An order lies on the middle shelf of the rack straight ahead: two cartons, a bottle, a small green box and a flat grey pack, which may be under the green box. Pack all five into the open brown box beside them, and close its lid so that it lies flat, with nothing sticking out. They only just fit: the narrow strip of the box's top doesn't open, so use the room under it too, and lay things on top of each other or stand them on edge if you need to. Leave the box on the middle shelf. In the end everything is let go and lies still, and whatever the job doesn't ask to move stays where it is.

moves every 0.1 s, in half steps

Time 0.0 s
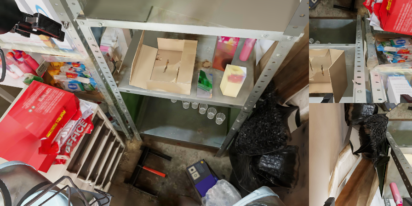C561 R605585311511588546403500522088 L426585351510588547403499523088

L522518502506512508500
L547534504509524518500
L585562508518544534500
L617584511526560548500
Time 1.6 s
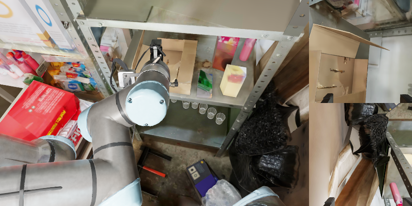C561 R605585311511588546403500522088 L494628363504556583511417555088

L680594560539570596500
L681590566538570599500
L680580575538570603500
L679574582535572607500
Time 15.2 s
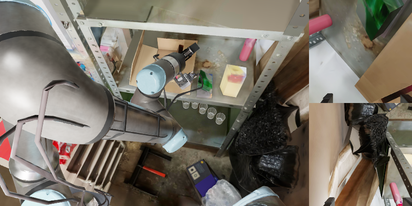C561 R605585311511588546403500522088 L519657392542552574425566496088

L627498346568598571500
L627512362561590566500
L614524388553576556500
L600528412545564546500
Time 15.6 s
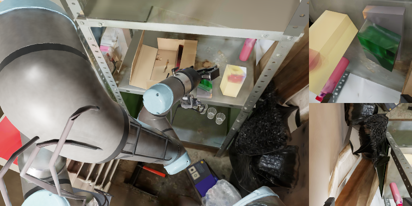C561 R605585311511588546403500522088 L534658375556547568417538541088

L571522441531546533500
L546514464519528520500
L525508481511516511500
L511504491506508504500
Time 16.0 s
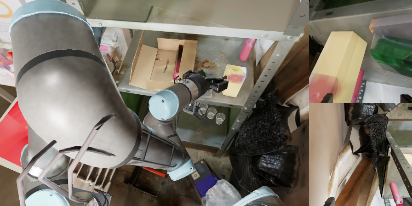C561 R605585311511588546403500522088 L541660370561547564421525557088

L505502496
hold
hold
hold
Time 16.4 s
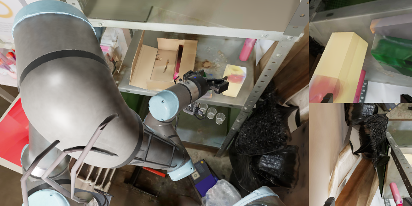C561 R605585311511588546403500522088 L541660369562546564422524558088

hold
hold
L518506486506504508500
L535510475511508517500
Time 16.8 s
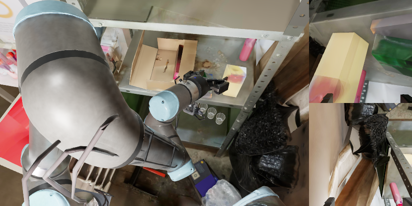C561 R605585311511588546403500522088 L542660369562546564422523559088

L557516464517514525500
L571522458521518530500
L578532474521518530500
L581542491520516528500
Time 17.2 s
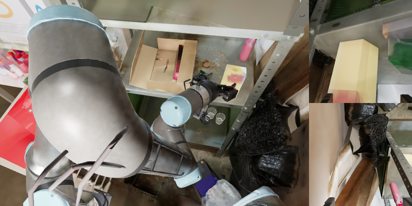C561 R605585311511588546403500522088 L550663365561548564425509565088

L573550515515512520500
L566556534509508516500
L553552539504504509500
L542546539
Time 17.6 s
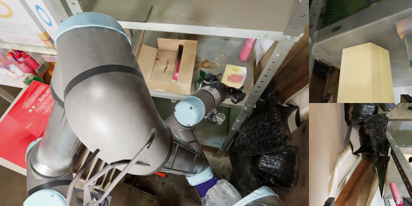C561 R605585311511588546403500522088 L558669367560549563427501568088

L527534530
L517522519
L507512512
L502506506
